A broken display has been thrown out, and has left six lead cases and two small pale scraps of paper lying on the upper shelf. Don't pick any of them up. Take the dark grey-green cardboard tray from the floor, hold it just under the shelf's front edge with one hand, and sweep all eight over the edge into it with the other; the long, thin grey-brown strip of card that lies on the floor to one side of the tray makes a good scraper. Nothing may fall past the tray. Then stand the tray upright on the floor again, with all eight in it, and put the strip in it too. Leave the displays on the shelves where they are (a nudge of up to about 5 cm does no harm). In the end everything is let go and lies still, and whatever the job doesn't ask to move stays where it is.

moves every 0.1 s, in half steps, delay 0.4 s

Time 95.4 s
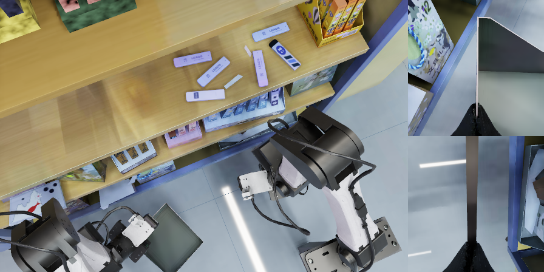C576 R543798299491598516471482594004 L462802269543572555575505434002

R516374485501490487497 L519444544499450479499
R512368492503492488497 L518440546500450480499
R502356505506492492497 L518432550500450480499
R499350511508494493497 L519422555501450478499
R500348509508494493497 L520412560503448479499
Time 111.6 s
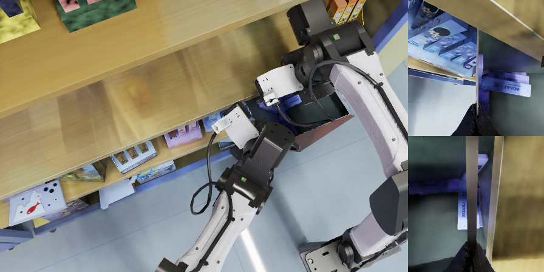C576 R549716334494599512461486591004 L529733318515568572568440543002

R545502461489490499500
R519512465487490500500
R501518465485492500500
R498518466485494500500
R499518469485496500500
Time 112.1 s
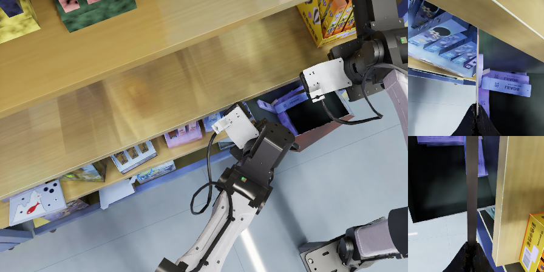C576 R568705333494597522464478590004 L529733317515568571568440543002

R499518469487498500500
R499514473489498499500
R500508480492498498500
R500500491
R500498496
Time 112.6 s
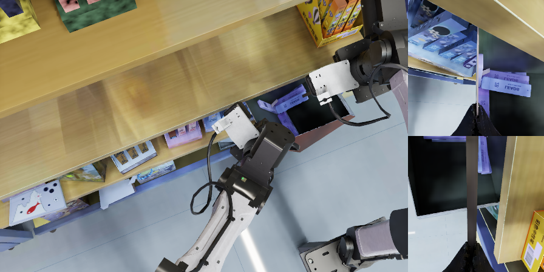C576 R568706332494598520461480590004 L529733317516568571568440542002

hold
hold
hold
hold
hold
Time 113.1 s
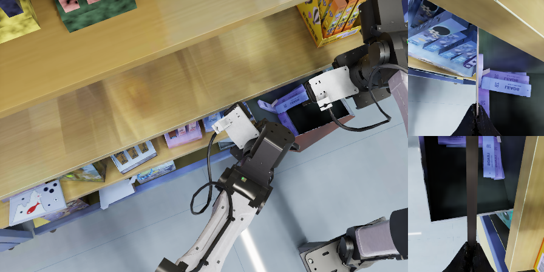C576 R568707329494599515460484590004 L529733317516568571568440542002

R503508493498508499500 L503502493
R508516484494514499500 L506506483
R516532466486528496500 L511514463
R523544456481540493500 L516512452
R527554446479548493500 L515510445504496500499
R532558445478554490500 L513498449510494498499
R535568457485558491500 L502500459512492503499
R536578470493562492500 L493506468515492507499
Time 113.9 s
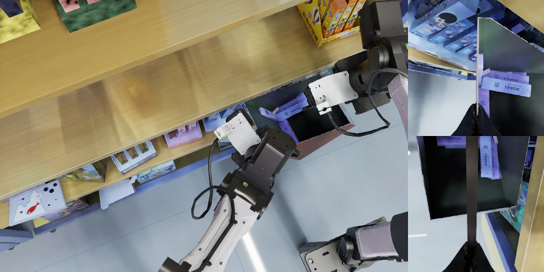C576 R569711324495599510467489594004 L531739311516572568571443542002

R535592486501564494500 L482522481515494516499
R533598500508564493500 L473542487514496522499
R532600513512564492500 L467564489512498530499
R531600519515564492500 L462588487508500539499
R530600521517564492500 L460596481507502543499
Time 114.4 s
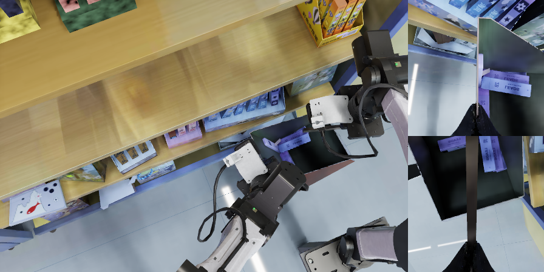C576 R573724311498600495493505600004 L533749299514574565575449542002

R530602521517564492500 L461590484507504543499
R533606520515566492500 L462584487507504541499
R533608520514566493500 L464584488509504542499
R532614517512566492500 L463586485508504544499
R530614516512564492500 L459588483508504544499
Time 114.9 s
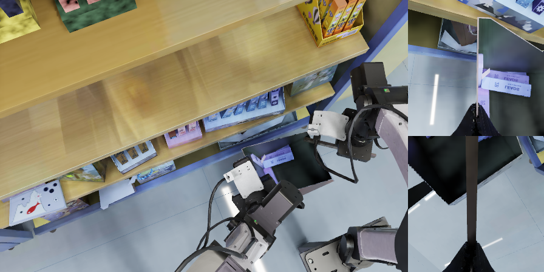C576 R577746304498600493531507595004 L528770292501576565586466539002

R523610522512564492500 L459584488507504541499
R517606525512564492500 L464580497509502537499
R507602532514564493500 L473576510512502527499
R501600531514566493500 L479574517513500519499
R496600533514566493500 L478576519514498513499
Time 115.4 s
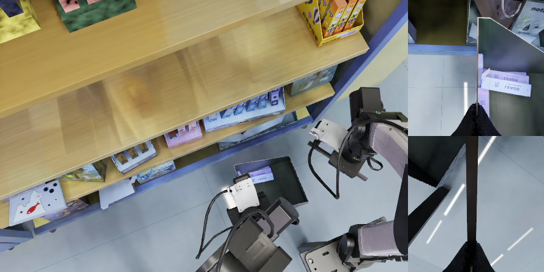C576 R581766300499600493563506578004 L522792285487577563594489533002

R492600532514566493500 L476578518513496510499
R486600531514564493500 L475578519512496508499
R485598528513564495500 L475576521510496507499
R486598526511566494500 L476564522509496509499
R486598529513566495500 L476556524507494508499
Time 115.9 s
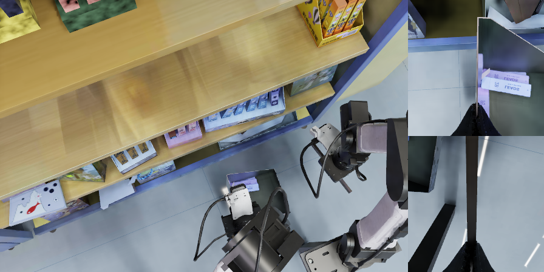C576 R581783300499600493585504553004 L519810284482575564595497530002

R483598536513566495500 L480544524507494508499
R483598541516564494500 L483538523507494508499
R482598538515566496500 L482534520505494509499
R483598532513566495500 L481532518504494511499
R484598526512566497500 L479526517502494510499
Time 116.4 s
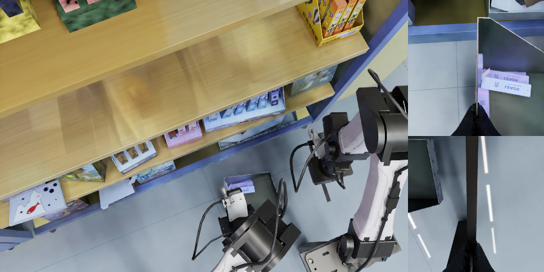C576 R577803299500600492599501517004 L518828285483573566596496529002

R483598523511566496500 L477522516501494512499
R482598516511564496500 L476516513501494512499
R482598514508564497500 L477516511501494512499
R485584508508556497500 L476512509499494513499
R490568507508548497500 L472510507499494513499
